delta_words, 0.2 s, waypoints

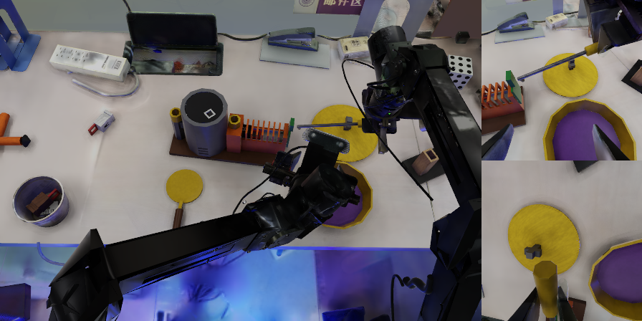R 267 689 458, 7 97 23, -5 24 -97, 15. L 151 675 359, 33 50 80, 92 0 -38, 75. Camera 840, 1 88 47, 100 -1 0

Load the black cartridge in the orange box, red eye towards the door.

R right 12 up 5 near 1 tipaway 1 close 15 L right 0 tipaway 0 open 1
